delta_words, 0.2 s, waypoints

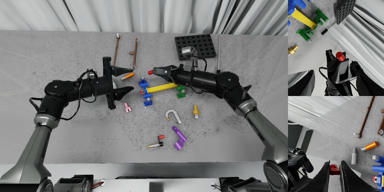R 49 564 319, -86 31 42, 46 82 33, 11. L -49 555 280, 83 37 42, -3 -71 70, 55. Camera 740, 0 93 37, 100 0 0

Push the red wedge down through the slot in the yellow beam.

R up 6 near 2 tipaway 1 close 11 L right 14 up 11 away 1 tipnear 9 ccw 1 tipright 7 close 1
